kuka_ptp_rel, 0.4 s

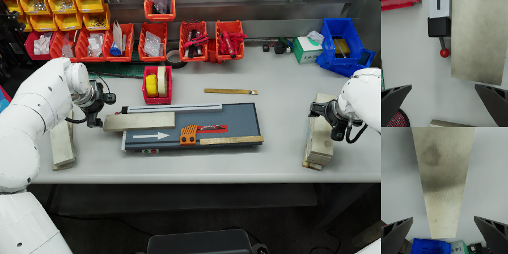R joints 72 -52 -94 -96 -17 -33 22, 504 -429 131, 43 -16 -89, 35 94 0, 80. L joints -38 -63 68 -65 -55 4 -47, 623 306 87, 37 0 -93, -93 3 -37, 81. Camera -19 0 874, 57 0 -82, -5 -100 -4

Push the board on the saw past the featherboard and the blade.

R: GRIP(81.2)
L: PTP_REL {A1 -0.23, A2 -4.05, A3 -2.73, A4 -3.22, A5 -2.70, A6 5.88, A7 1.74}
